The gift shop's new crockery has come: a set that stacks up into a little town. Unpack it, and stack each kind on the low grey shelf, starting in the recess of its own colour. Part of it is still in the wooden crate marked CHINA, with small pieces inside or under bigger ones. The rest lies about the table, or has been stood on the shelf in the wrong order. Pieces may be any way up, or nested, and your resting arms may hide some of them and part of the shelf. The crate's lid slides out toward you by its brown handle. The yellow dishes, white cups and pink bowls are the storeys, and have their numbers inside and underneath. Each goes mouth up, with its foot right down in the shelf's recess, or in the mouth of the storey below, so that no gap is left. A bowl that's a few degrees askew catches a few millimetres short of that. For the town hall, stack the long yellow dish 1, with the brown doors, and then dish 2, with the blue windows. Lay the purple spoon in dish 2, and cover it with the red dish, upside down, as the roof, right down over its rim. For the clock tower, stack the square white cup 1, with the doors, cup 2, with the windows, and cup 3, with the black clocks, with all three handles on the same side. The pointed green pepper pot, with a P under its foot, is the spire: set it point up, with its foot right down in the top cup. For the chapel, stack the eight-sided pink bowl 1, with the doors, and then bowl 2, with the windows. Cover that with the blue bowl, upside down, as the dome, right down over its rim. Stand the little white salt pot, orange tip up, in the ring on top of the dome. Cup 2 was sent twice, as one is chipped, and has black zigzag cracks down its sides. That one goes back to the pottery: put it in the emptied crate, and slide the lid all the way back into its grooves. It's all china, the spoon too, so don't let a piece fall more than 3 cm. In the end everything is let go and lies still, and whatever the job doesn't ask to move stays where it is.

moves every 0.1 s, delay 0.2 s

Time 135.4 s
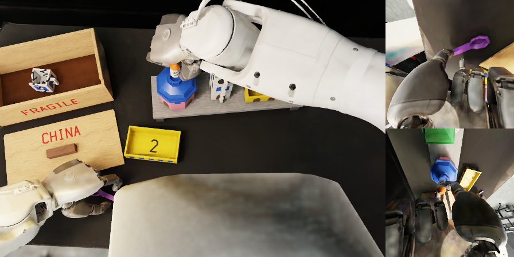C572 R491649330507598518576507436019e575577273 L453687265532594487537500593025e383585216

R499504500501502500490
R499507500502503500490
R500507499
R501505500
R500505500
R500505500
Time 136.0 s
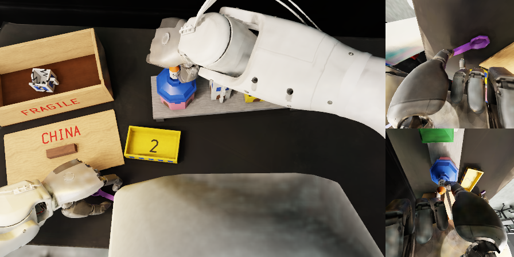C572 R491652330507598520575508434019e575578273 L453687265532594487537500593025e383585216

R500506500
R500506500
R500503500
hold
hold
